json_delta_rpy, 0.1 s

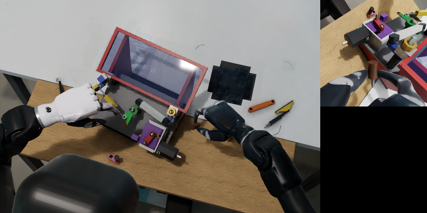R 456 -95 168, -7 61 -79, 64 63 43, 12, tips 1 93 167, 1 130 179, -12 97 120, -32 101 120, -51 103 119. L 362 113 280, 25 -54 -80, 56 -60 57, 32, tips -13 107 156, -14 162 161, 5 116 106, 20 117 104, 41 119 105. Camera -16 -147 1315, 39 13 -91, 31 -95 0

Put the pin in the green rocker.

{"right": {"position": {"x": -6.4, "y": 9.0, "z": 10.1}, "rotation": {"roll": 2.4, "pitch": 0.2, "yaw": 1.9}, "grip": 0.00}, "left": {"position": {"x": 3.4, "y": -13.4, "z": 3.6}, "rotation": {"roll": 1.4, "pitch": -0.3, "yaw": -2.3}, "grip": 0.33}}
